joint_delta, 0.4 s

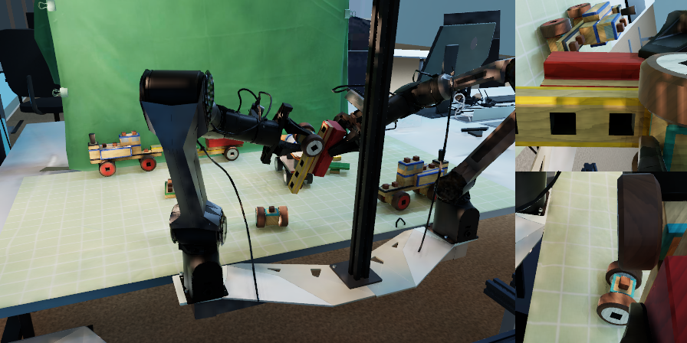R joints 26 59 -31 75 50 -117, 146 -46 203, 12 88 -46, 97 -2 22, 52. L joints -24 64 -31 -88 60 40, 141 26 224, 3 -96 -27, -24 -27 93, 31. Camera -689 424 499, 88 -31 -36, -33 -94 0

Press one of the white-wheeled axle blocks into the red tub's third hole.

R500500500500500500488 L478508508482477513488
